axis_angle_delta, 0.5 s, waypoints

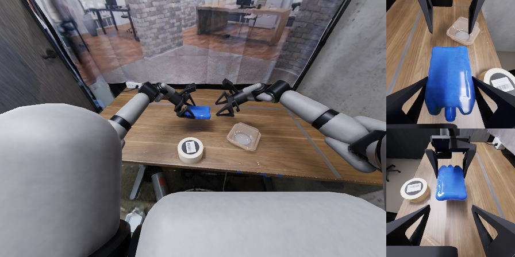R 559 -65 150, 6 82 -58, 100 -8 0, 89. L 567 55 125, -5 -76 -65, -100 6 1, 88. Base. Camera 66 59 509, 70 0 -71, 0 -100 0

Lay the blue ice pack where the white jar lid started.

right position: 0.3 0.0 -0.1; rotation: -0.12 -0.32 -0.94 1.2; gripper: 9.0
left position: 0.0 0.0 0.2; gripper: 5.4
base: 0.0 0.0 0.0
